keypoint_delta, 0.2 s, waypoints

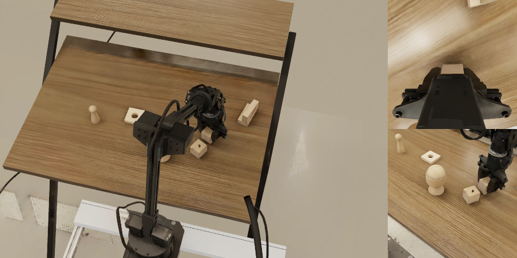R 42 1149 740, 0 100 1, 75 0 -66, 29. Camera 1182, 0 84 55, 100 0 0

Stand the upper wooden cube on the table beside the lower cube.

R501508500522500478478500517
